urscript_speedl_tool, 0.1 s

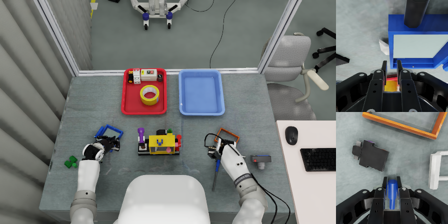R 262 1275 442, 1 100 4, 97 0 -26, 19. L -270 1246 545, 30 72 63, -90 0 43, 18. Camera 1292, 0 87 49, 100 0 0

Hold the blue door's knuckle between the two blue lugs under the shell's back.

speedl(in_tool([0.006, -0.004, -0.011, 0.00, 0.00, 0.00]), a=5) # right
rq_move(255) # right
speedl(in_tool([0.000, 0.000, 0.000, 0.00, 0.00, 0.00]), a=5) # left
rq_move(204) # left
